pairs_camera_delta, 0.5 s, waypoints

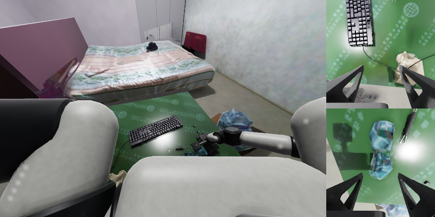R 253 254 612, -7 73 68, -35 -65 67, 88. L -294 224 544, 42 52 74, 35 66 -66, 89. Base. Camera 695, -1 -71 -71

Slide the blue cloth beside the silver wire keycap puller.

R: position x=+3 y=-1 z=+14 rotation rx=+2.1 ry=+1.8 rz=-2.1 grip=+2 | L: position x=-1 y=+0 z=-1 rotation rx=+0.0 ry=-0.1 rz=+0.0 grip=+1 | base forward=+0 left=+0 turn_left=+0.0
